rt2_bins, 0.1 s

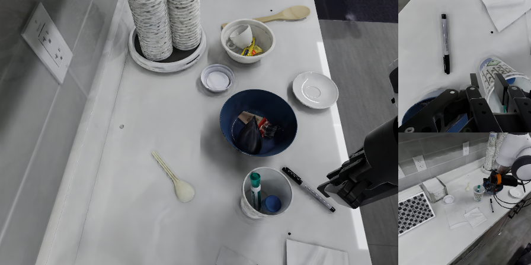R 541 182 170, 17 2 -99, 67 74 12, 27. Camera 748 307 573, 3 -45 -89, -100 -5 0

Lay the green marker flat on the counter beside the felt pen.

0 139 128 127 128 124 127 176
